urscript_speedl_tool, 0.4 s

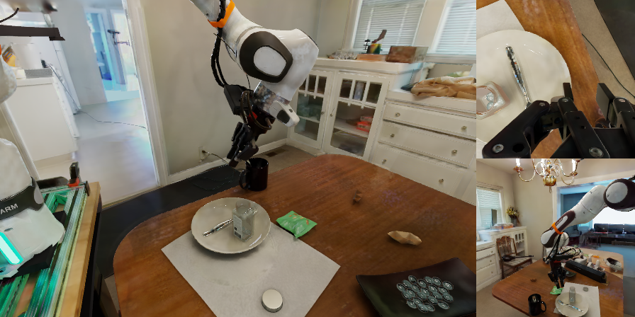R -22 301 583, -51 86 3, -20 -15 97, 32. Camera 485, -1 46 89, 100 2 0

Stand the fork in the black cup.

speedl(in_tool([0.063, -0.087, 0.025, 0.28, -0.52, -0.40]), a=5)
rq_move(160)
